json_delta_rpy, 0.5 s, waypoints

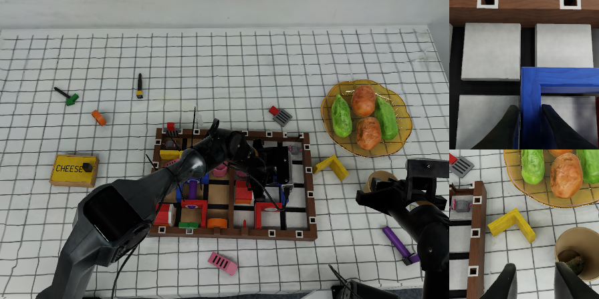R 206 -324 240, 67 -7 -74, -10 -99 0, 23. L 287 -144 66, -4 -53 -85, -100 7 0, 12. Camera 0 -2 866, 42 -3 -91, -4 -100 2

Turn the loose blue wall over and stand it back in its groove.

{"right": {"position": {"x": -0.1, "y": 0.1, "z": 0.2}, "rotation": {"roll": 0.0, "pitch": -0.1, "yaw": 0.0}}, "left": {"position": {"x": 0.4, "y": 0.7, "z": -6.9}, "rotation": {"roll": 0.1, "pitch": 0.1, "yaw": 0.1}, "grip": 0.00}}
